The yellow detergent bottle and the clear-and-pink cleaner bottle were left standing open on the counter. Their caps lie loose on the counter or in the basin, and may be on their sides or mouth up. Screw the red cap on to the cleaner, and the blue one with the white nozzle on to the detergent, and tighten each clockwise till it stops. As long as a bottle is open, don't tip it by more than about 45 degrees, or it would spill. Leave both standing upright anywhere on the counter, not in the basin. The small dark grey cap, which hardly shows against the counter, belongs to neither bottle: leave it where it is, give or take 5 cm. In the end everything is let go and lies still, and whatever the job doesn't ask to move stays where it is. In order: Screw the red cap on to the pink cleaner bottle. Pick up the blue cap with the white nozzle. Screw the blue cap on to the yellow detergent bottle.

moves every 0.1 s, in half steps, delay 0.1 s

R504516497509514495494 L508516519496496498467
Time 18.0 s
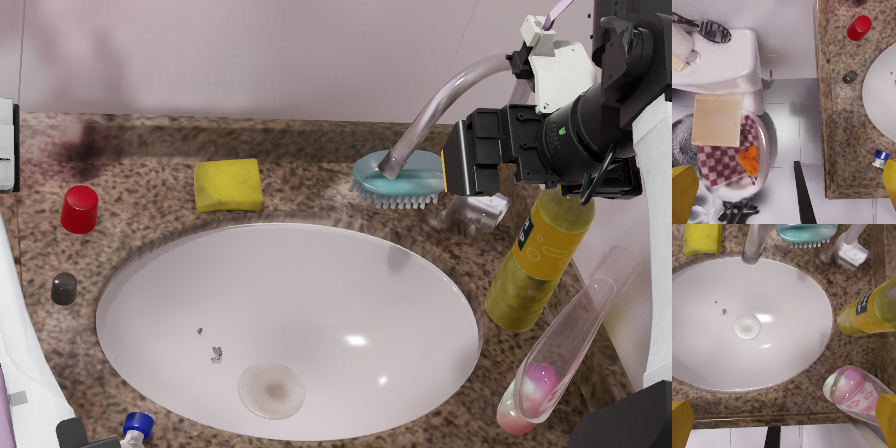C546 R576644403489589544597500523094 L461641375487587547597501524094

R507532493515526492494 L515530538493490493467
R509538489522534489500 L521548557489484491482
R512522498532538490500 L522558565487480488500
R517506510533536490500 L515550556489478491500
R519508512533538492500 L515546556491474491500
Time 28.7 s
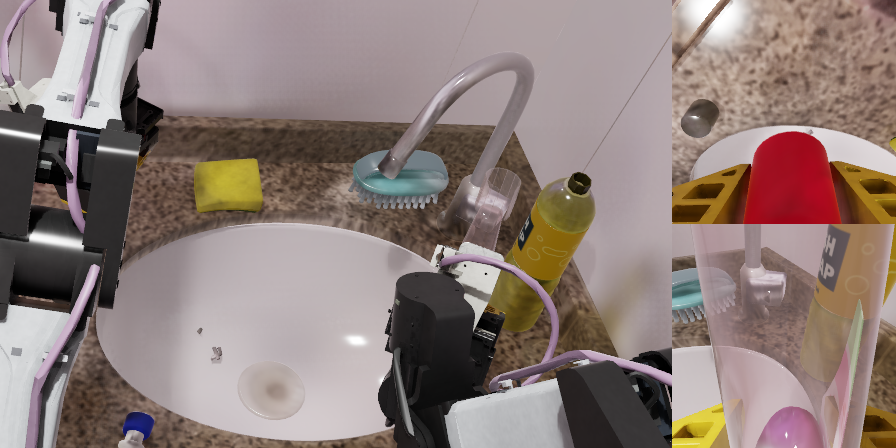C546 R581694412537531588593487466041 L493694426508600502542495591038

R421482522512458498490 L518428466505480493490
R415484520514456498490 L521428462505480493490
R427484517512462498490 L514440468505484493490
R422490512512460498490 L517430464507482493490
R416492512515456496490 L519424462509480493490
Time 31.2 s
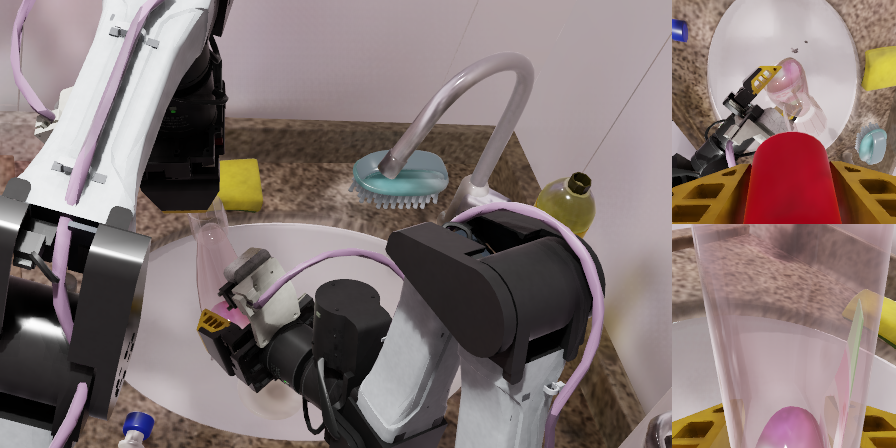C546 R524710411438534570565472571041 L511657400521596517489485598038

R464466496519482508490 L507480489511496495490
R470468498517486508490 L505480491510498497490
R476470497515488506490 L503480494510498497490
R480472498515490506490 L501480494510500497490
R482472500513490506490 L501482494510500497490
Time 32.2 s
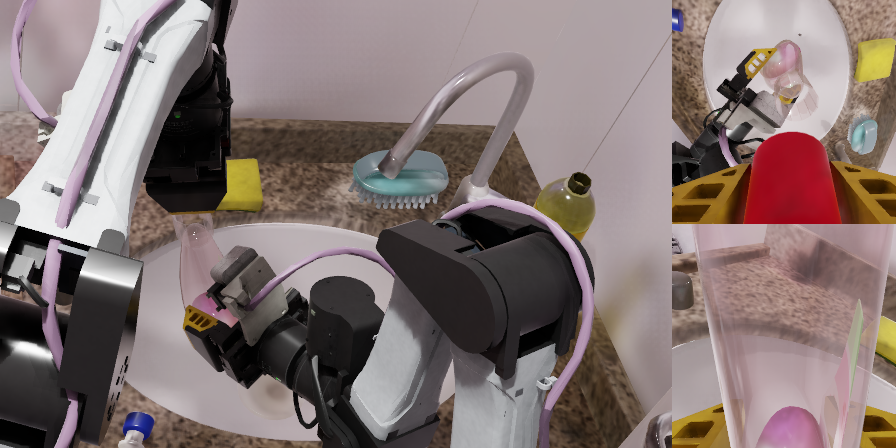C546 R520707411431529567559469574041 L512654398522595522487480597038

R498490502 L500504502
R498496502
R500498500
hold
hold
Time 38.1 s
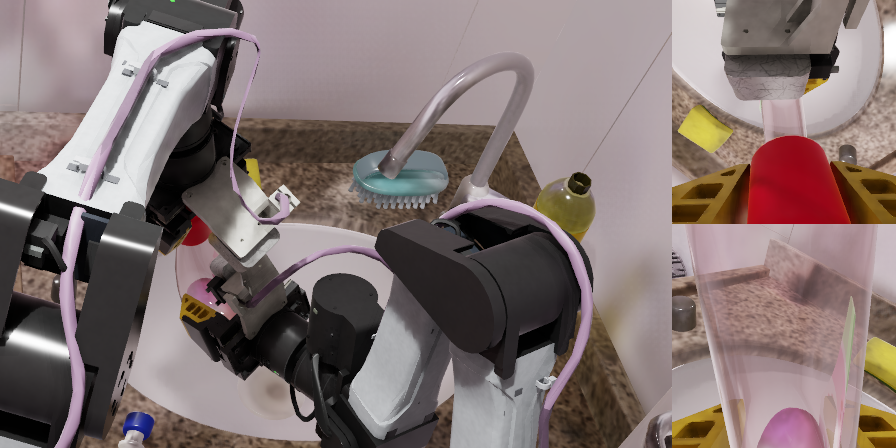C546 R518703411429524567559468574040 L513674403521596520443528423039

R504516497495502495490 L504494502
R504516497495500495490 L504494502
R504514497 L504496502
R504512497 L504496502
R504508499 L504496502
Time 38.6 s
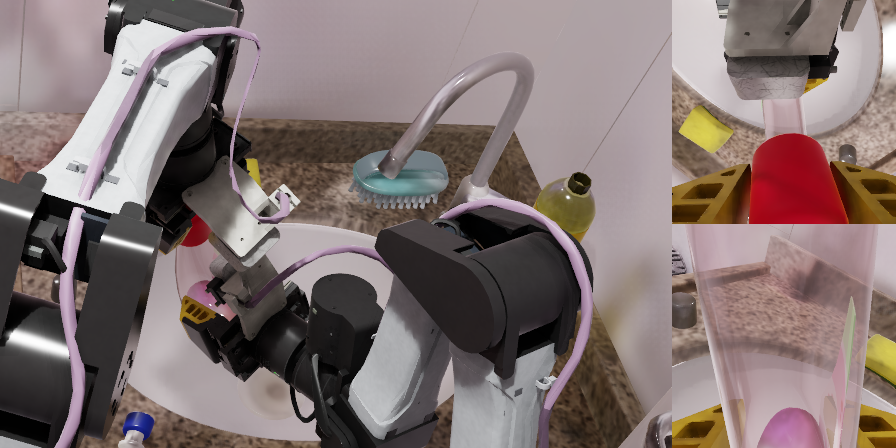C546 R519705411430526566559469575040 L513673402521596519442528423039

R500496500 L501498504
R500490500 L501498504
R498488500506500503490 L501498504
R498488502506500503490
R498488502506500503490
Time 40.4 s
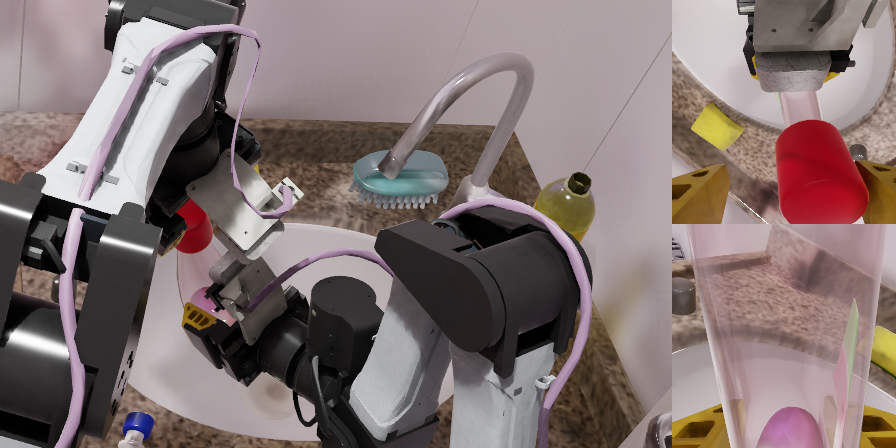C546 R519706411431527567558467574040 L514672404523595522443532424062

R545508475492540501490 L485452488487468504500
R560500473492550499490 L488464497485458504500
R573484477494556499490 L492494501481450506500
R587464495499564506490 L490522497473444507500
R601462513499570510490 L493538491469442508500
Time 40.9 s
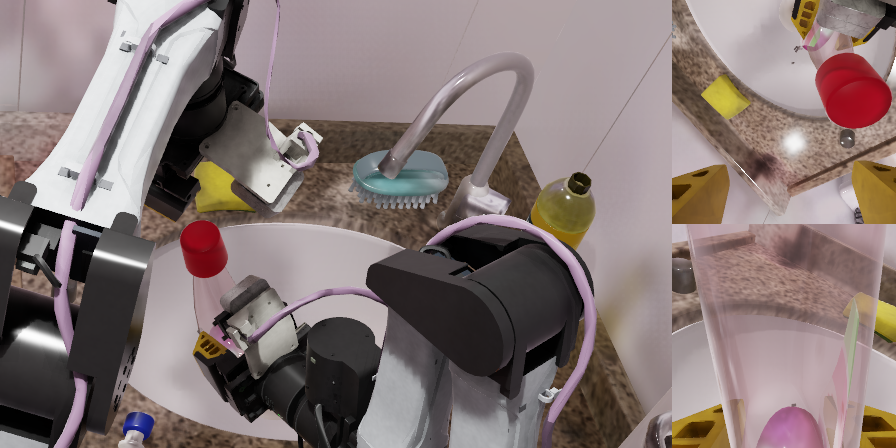C546 R526706403444530577571469563040 L512660405519595526460532414062

R607474515495570509490 L493536491471442508500
R610482522491568509490 L491536489473442509500
R612484524489566511490 L490540487474442511500
R588498519489550507490 L490538487479456509500
R590504519487548506490 L490542485478458511500
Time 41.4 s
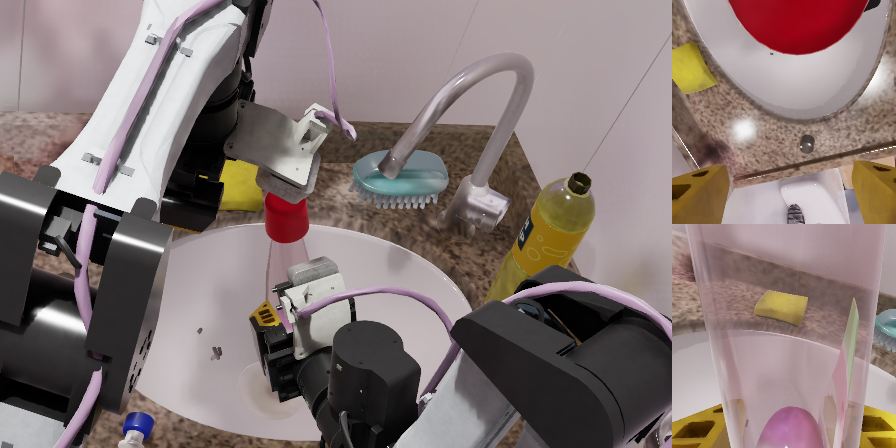C546 R541696406471523593591476535040 L513664404511598519490520403062

R594506520485548506490 L488548480476456511500
R583502516489542505490 L490548481478464511500
R585490517493546509490 L489560474474462511500
R586492519493548511490 L488568468472458513500
R574492517493540509490 L488562470476466513500
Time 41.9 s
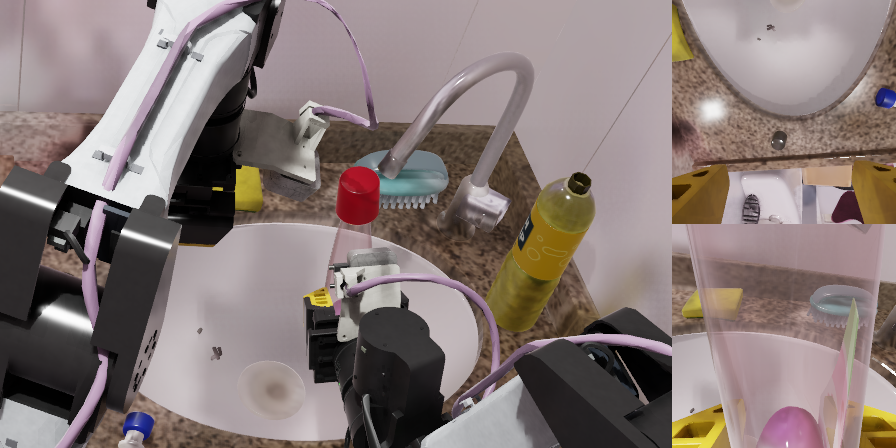C546 R555694409492526596597482513040 L512667401505599514513513402062

R582482518497546512490 L490562468476462515500
R587482515499550512490 L490564467476458515500
R601482513500558512490 L491570463474450517500
R608482508502562512490 L489574460473446519500
R609486500503562510490 L491574463475446519500
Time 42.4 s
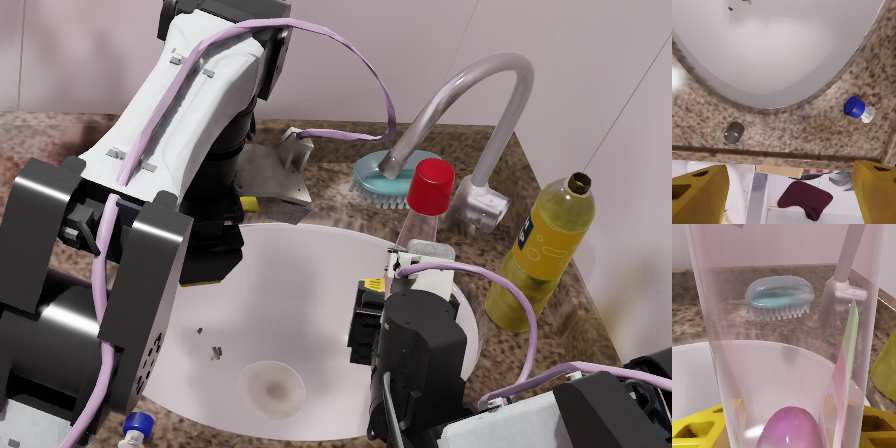C546 R570692411515527595599489488040 L511675395498600503537503407062

R609484496505564511490 L493574463475444521500
R608486487505564509490 L492572465477444519500
R609486483505564507490 L492570467477444519500
R608488473507566505490 L492568465477444519500
R607488467508566503490 L492566465477444519500
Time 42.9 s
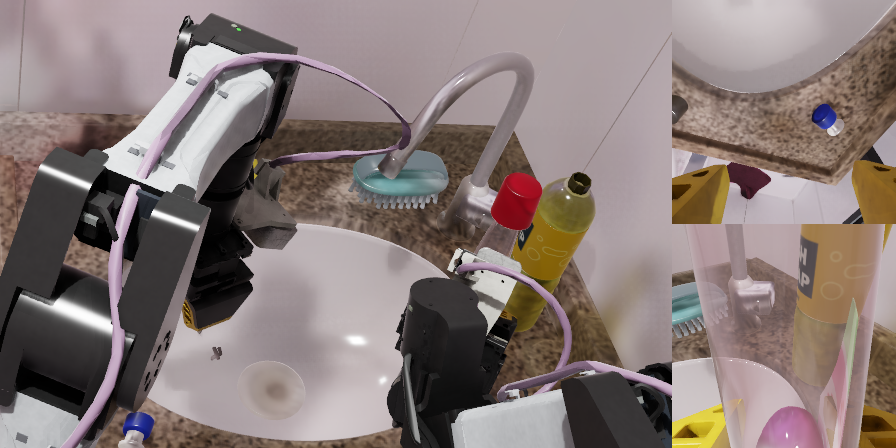C546 R588692410544528585589494456040 L511685390493599490565497424062

R604490461508566501490 L495564461477444519500
R600494458506564499490 L495562461478446517500
R575494465504550499490 L496550467480460514500
R563500466504544497490 L496546467480464514500
R554502469504540497490 L496544467480466514500
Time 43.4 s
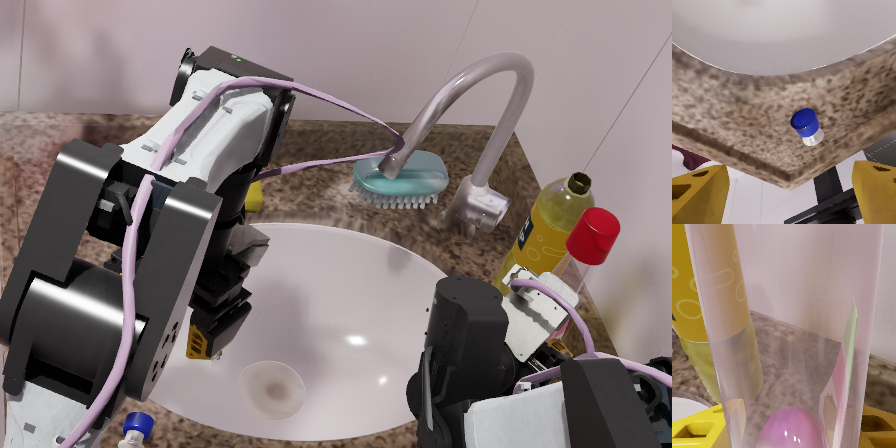C546 R603692404568525569571498430040 L511692385491597480585497448062

R554506469502540496490 L496546465480468514500
R544500473504532497490 L496542469480476512500
R531496480506524497490 L494540469483480510500
R522498485504520497490 L494540471483484510500
R520502484502518496490 L492540469483486510500
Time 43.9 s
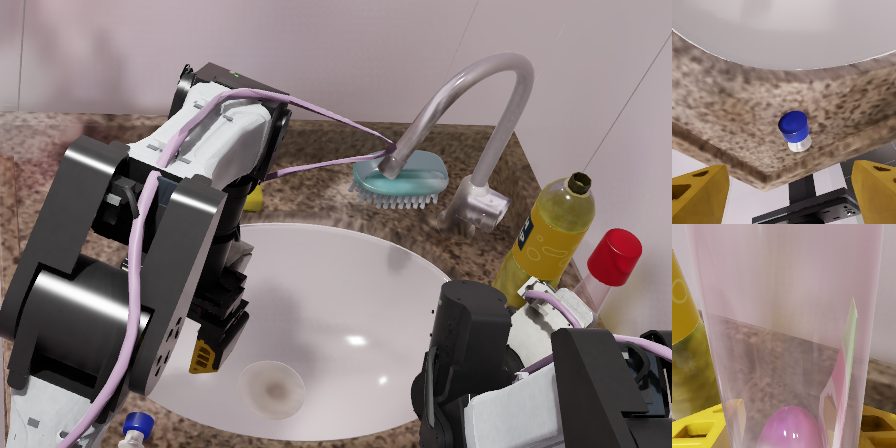C546 R609694402576525560562498422040 L512696383492596474593498463062

R520504484500516496490 L494538471485488508500
R518504484502514496490 L492538471485490508500
R518504482500514496490 L492538471485490508500
R519508480499514496490 L491536473485490508500
R519504480499514496490 L491530477487492508500
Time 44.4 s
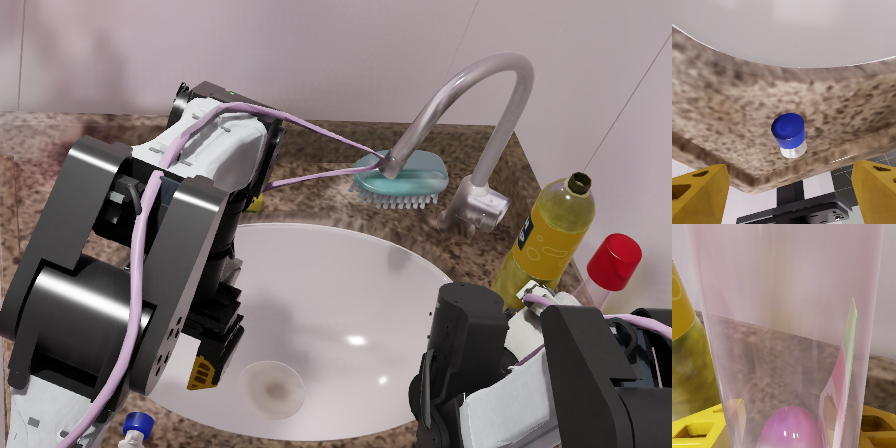C546 R609695402577524559561500421040 L512700380492595471595499470062

R519504480499514496490 L493526479487496508500
R519502480497514496490 L493524479487498508500
R519504480497514496490 L491522479485500506500
R519504480497514496490 L491522477485500506500
R519504480497514496490 L491522477485500506500
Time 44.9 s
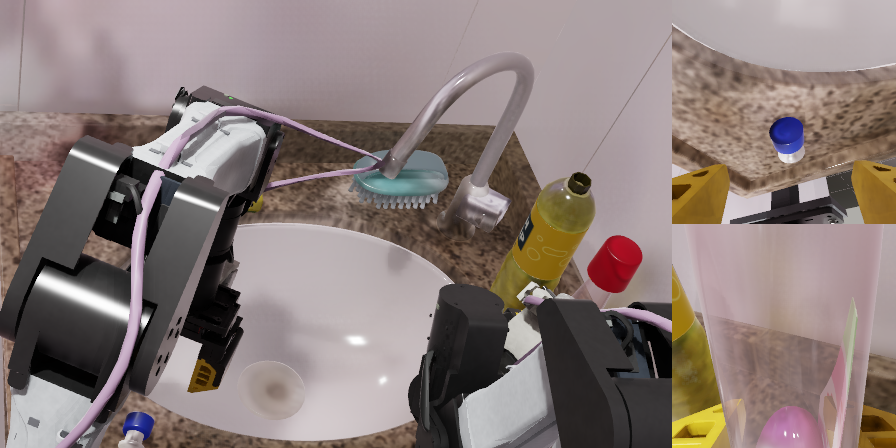C546 R609695402577523559561501420040 L512701380492595471596499473062

R514502482497512496490 L491518479487500506500
R510502487496508498490 L494508485491500505500
R505504493496504498490 L495500491
R502504496 L497498494
L497498494
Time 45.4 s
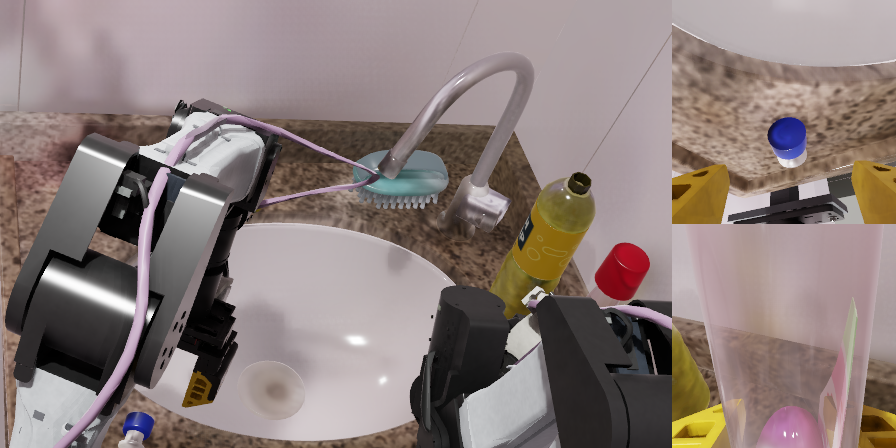C546 R611695400581522555556499417040 L511704378491594466596500473062

L499498496
hold
hold
hold
hold
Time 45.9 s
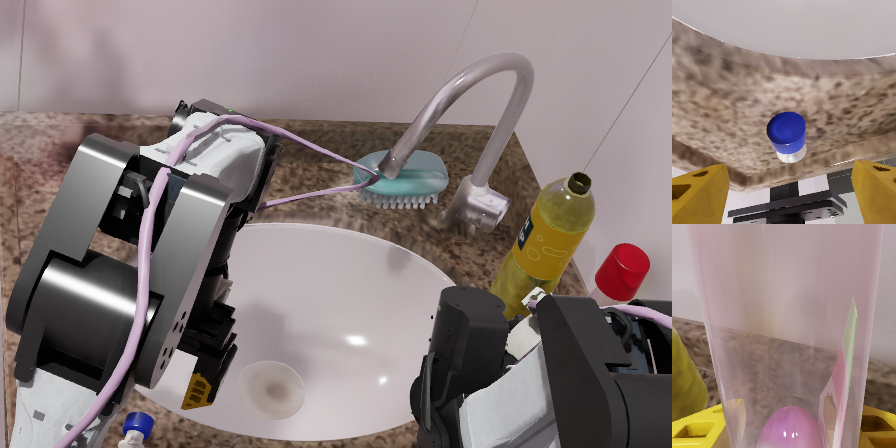C546 R612695400581522554556499417040 L511703377491593465596500473062

hold
L498506502500486500486
L496512500500472500486
L497524496500474500492
L499532494500482498500
L502528500502490496500
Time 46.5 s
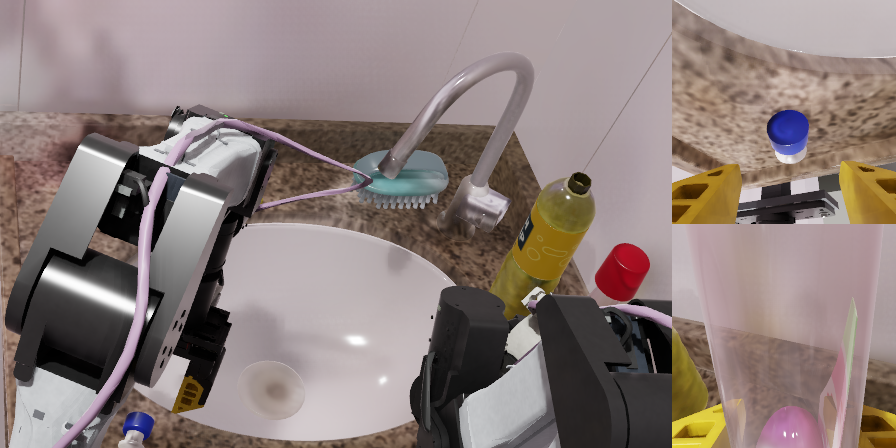C546 R612695400581522554556499417040 L510705375491592462598502480050

L503526504505494495500
L503524506507494495500
L503524504507496495500
L503522506507496495500
L505520509507496493500
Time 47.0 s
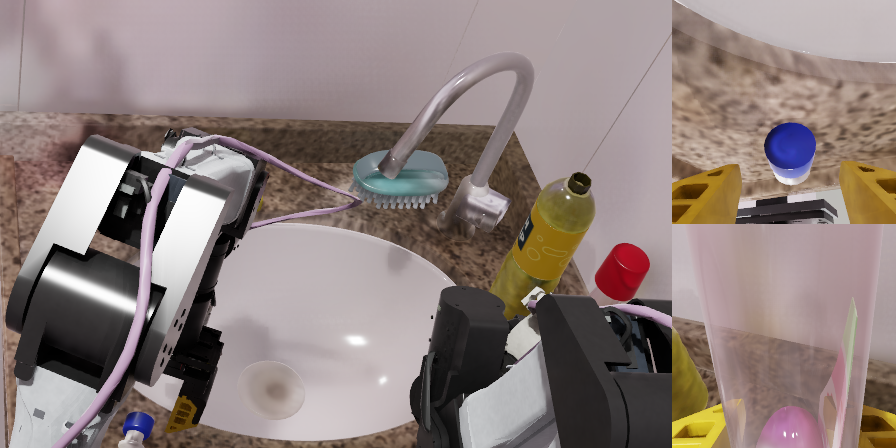C546 R612695400581522554556499417040 L510710373491592461598502482050

L505520509507496493500
L505518509507496495500
L505514509505496495500
L505512509505496495500
L505510509505496495500
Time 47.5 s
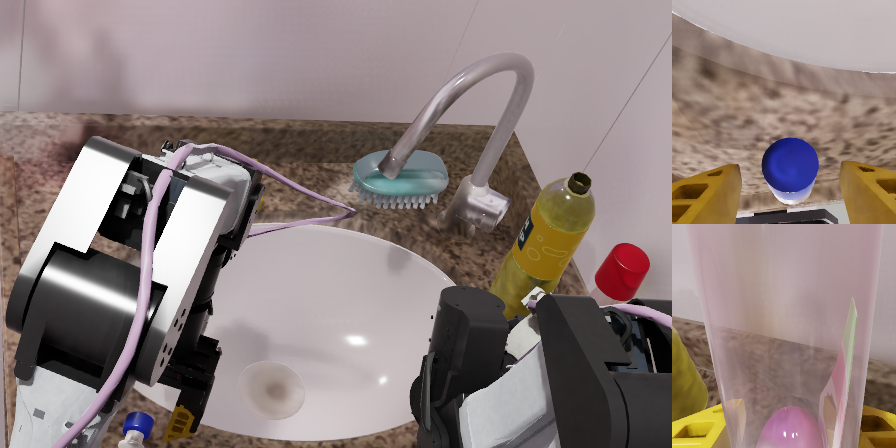C546 R612695400581522554556499417040 L510712373491592462598502483050

L503508506505496495500
L505506509505496495500
L505506509505496495500
L505504509505498495500
L503504506502498496500
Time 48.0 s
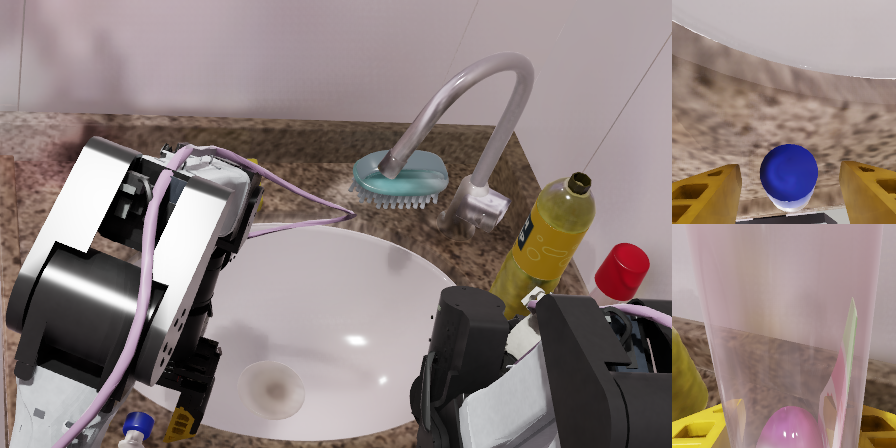C546 R612695400581522554556499417040 L510713373492592463599502483050

L501500504
hold
hold
hold
hold
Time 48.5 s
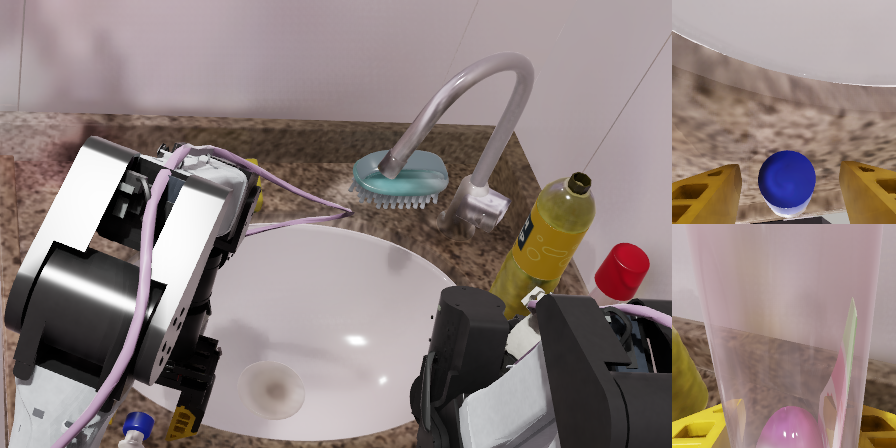C546 R612695400581522554556499417040 L510713374494593463599500484050

R498502500500500502535 L500500502500500500463
R500502500500500502535 L500500502500500500463
R500500500500500500524 L500500502500500500480
R500496502 L500500502500500500489
R500494502 L500500502500500500489
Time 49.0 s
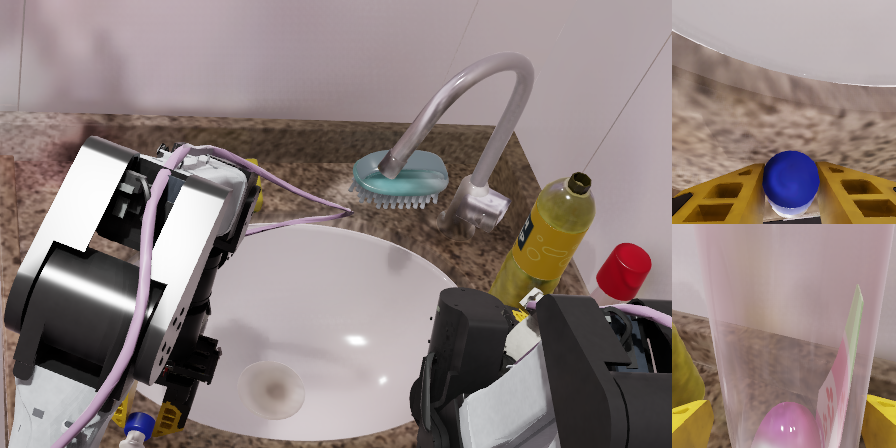C546 R612696399581523554556497417074 L510713374494593463599500484024

R500494502 L500500502500500500489
R500494502
R475484487502500502500 L503482506502500498490
R451476472 L507464511503498494490
R454474468 L507462511503498494490
R458492452487500488500 L515456512501492488490
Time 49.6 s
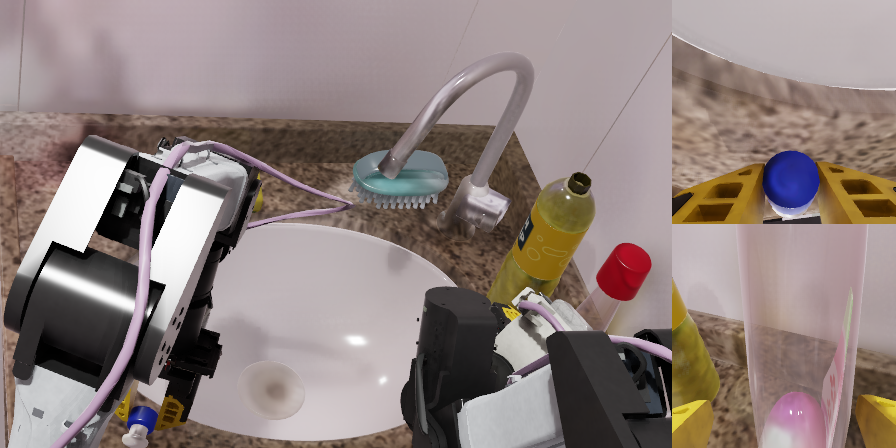C546 R606694398578523558559501419074 L511712375495593465599499485024

R464512435473498474500 L523454513502486480490
R464524435468488468500 L532450518505482474490
R477524439468484464500 L535448523508480471490
R481528455472480468500 L539446523508480469490
R473528474473472476500 L541442525510480467490
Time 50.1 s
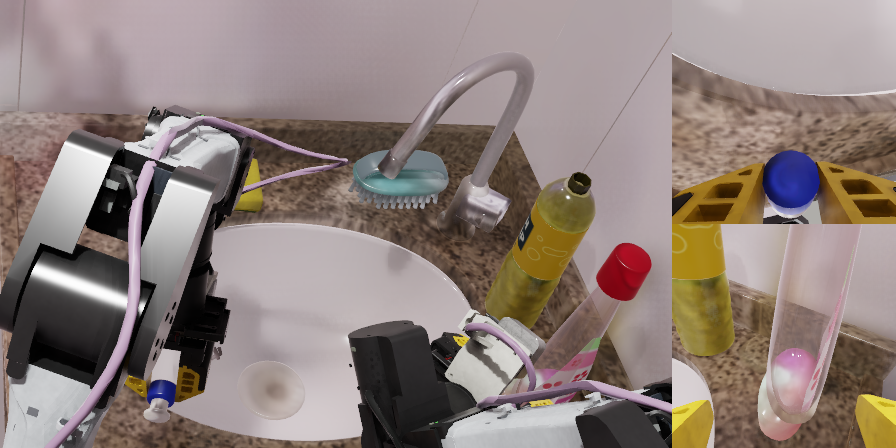C546 R597697390573523564568483428074 L515707380509594467599488493024

R453512506483468494500 L541438527510480465490
R440502529489464509500 L541436529512480465490
R426490547497464522500 L540434531512480465490
R418478558502462531500 L540432531512480465490
R431478548503470525500 L531442522512486471490
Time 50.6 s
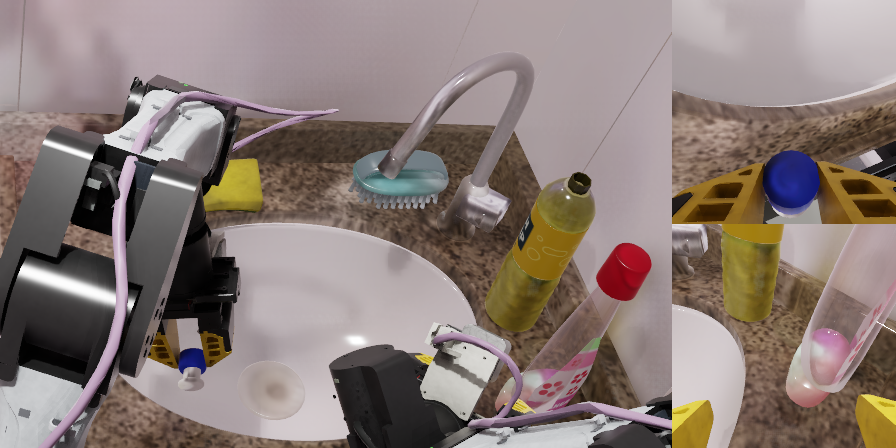C546 R589700391559530575580478445074 L520700386530591473595470504024

R429464550509470527500 L531440524512486471490
R425458549510470530500 L533438528512484469490
R438460541511474526500 L529444528513486475490
R432450542515472528500 L529440530513486473490
R428442541518470531500 L532434534514484470490
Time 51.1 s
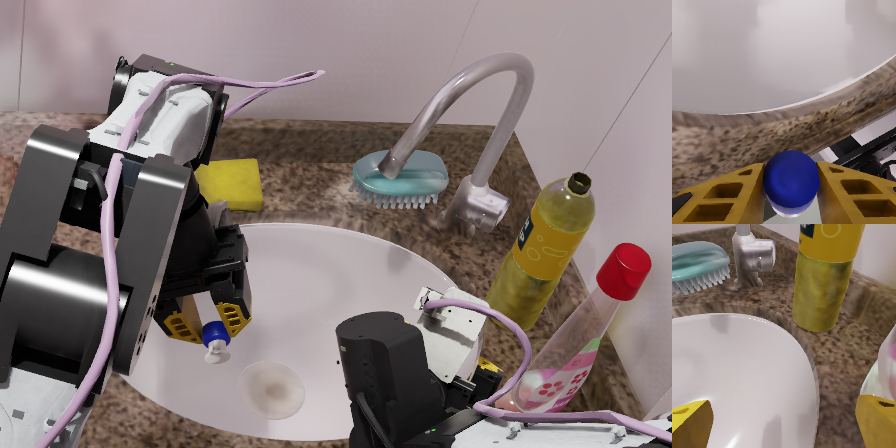C546 R578696399541535584591494458074 L524695390545586478589457512024

R422428543522468535500 L535428545515482464490
R418416542528466538500 L536424551517480462490
R421412532531466540500 L536428553515482460490
R424412525531466540500 L534430553515484460490
R426412515533464540500 L531434556515484458490
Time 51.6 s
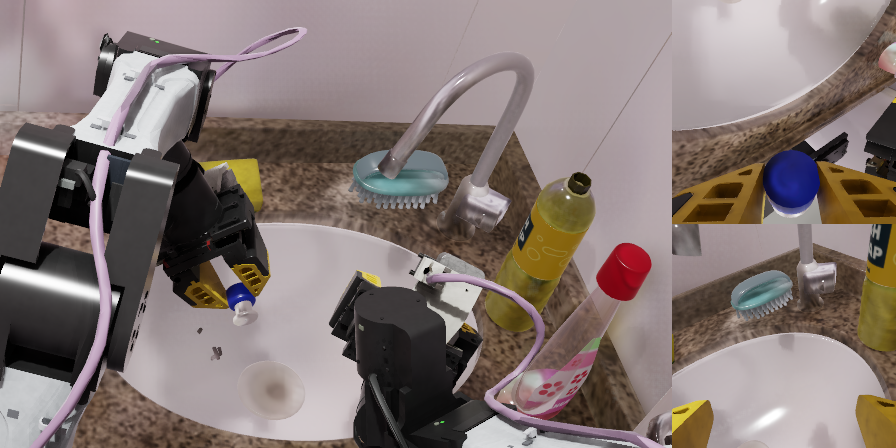C546 R567687404520531593595516474074 L528687397562578487578441520024

R426410509533464540500 L529442560513486457490
R427412503533462540500 L525448562511488457490
R430418497531462538500 L525450562511490457490
R426426495529456530500 L521450557511490457490
R426436493525452523500 L520448551511492457490
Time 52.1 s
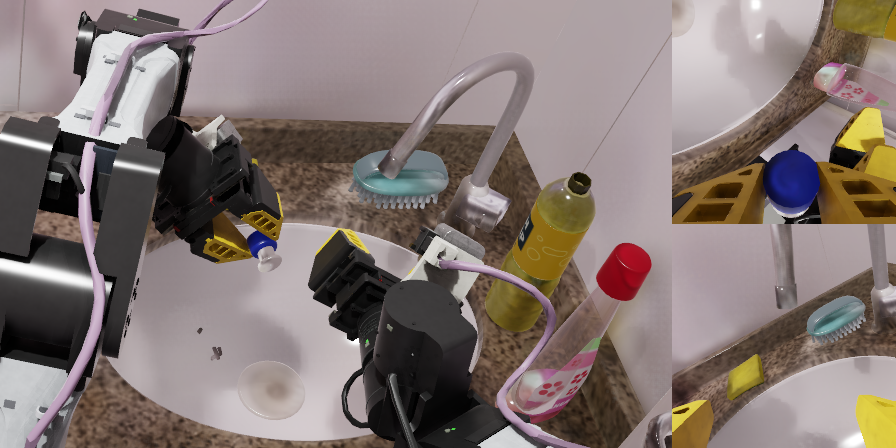C546 R556674406495516599592539498074 L531679407578563497562425523024

R440452494518462514500 L517454540512494465490
R444460497515462506500 L518452534512496467490
R448466499512464498500 L516452530510498469490
R452468500511466493500 L515454528510498469490
R460466501511472495500 L511460526509500475490
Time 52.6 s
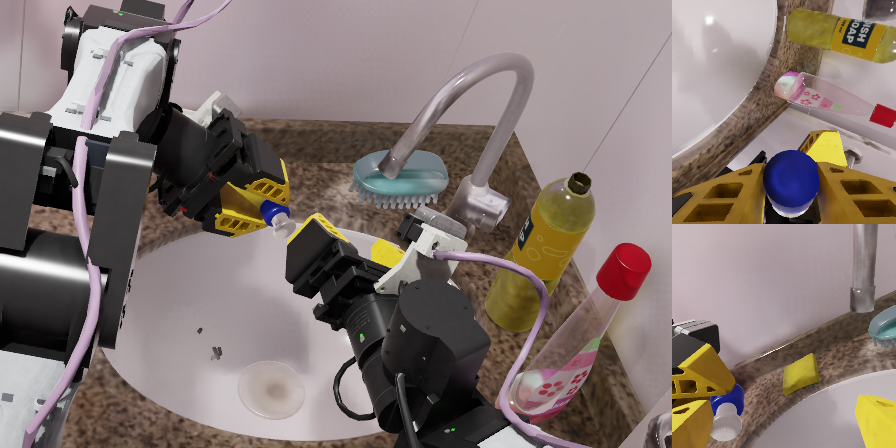C546 R546670406473509596588544520074 L533673412587549502547415524024

R461462503513476496500 L510462519509500477490
R465462506513478496500 L512462516509500479490
R467458508513478494500 L513462512509500479490
R469456506513480496500 L511462511509500479490
R469456506513480494500 L509462511509500479490
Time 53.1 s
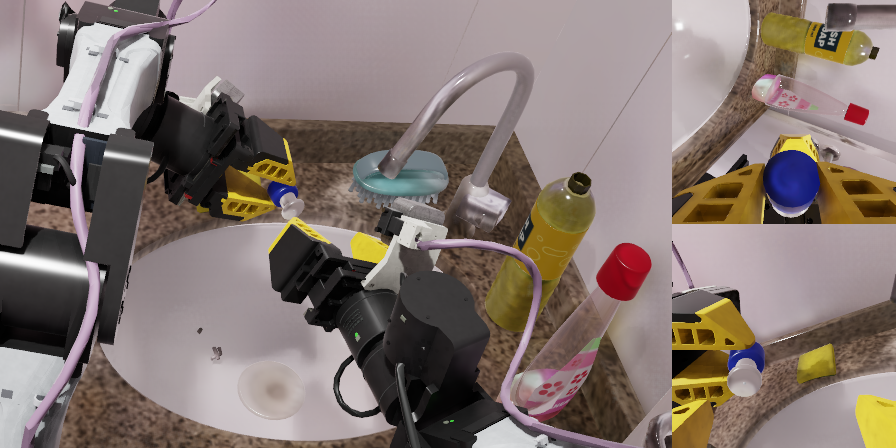C546 R542670406462510592587539532074 L534670415591540504538411524024

R471462506511480493500 L509462509508502481490
R477468505511486495500 L507468507508502483490
R483470504508490499500 L505474505508502487490
R486472502508492501500 L505478505507502489490
R490468503508494501500 L505480505509502491490
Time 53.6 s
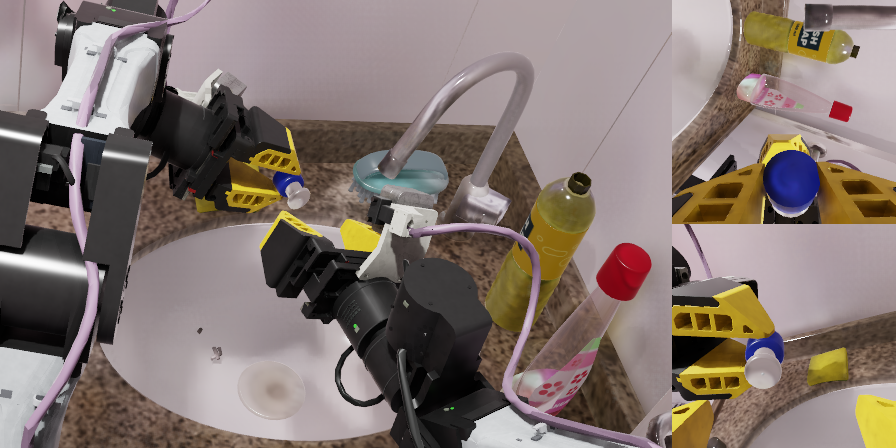C546 R539669406456510589585535539074 L534667415594535504533409524024

R492468503508496503500 L505480505509502493490
R491468505508496503500 L503482504509502493490
R494472503508498503500 L504484502507500493490
R496482501 L504486502507500495490
R498492500 L502490500
